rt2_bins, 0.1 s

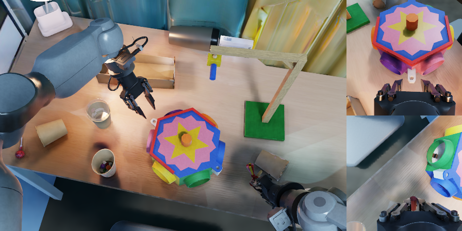R 387 -195 104, 36 29 -89, 58 67 46, 15. L 556 144 101, -26 -44 -86, -86 51 0, 42. Camera 120 -13 1089, 40 7 -91, 18 -98 0

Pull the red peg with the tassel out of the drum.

0 127 125 125 117 125 138 255 128 128 128 128 128 128 135
